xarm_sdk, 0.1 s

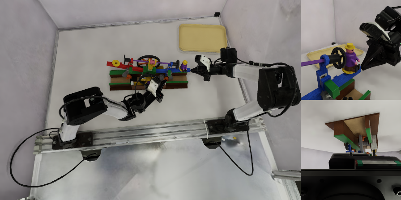R 301 -256 96, 31 81 -50, -93 37 2, 0. L 217 -90 160, 64 -77 5, -77 -64 0, 0. Camera -145 5 885, 36 -2 -93, -9 -100 -2
right.set_servo_cartesian([300.7, -256.3, 96.4, 178.1, 60.1, -113.4])
right.set_gripper_position(0)
left.set_servo_cartesian([216.9, -90.0, 159.6, 4.2, -87.2, 125.6])
left.set_gripper_position(0)

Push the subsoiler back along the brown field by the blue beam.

right.set_servo_cartesian([303.9, -250.1, 95.5, 180.5, 59.4, -112.0])
left.set_servo_cartesian([216.9, -90.0, 159.4, 3.6, -87.3, 126.1])
